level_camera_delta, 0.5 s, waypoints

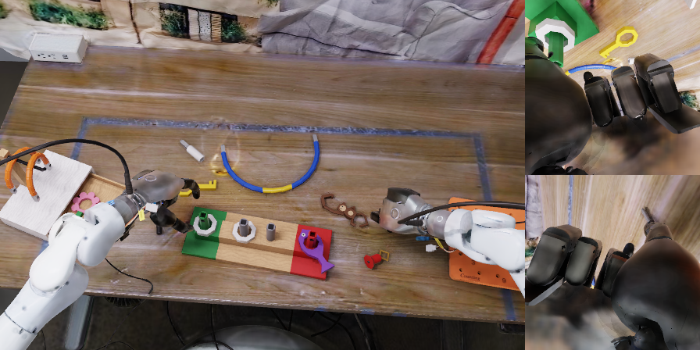R 305 1051 520, 23 87 44, 88 0 -47, 26, tips 0 -143 243, -1 -180 243, 9 -146 145, 33 -145 138, 48 -147 128. L -157 993 502, 29 96 1, 11 -4 99, 64, tips -44 133 234, -43 209 234, -13 155 133, 7 158 128, 24 168 121. Camera 1105, 0 86 52, 100 0 0

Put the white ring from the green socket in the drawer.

R500500500500500500503t500500500i500501500 L516515498497508503503t500500500i500500500
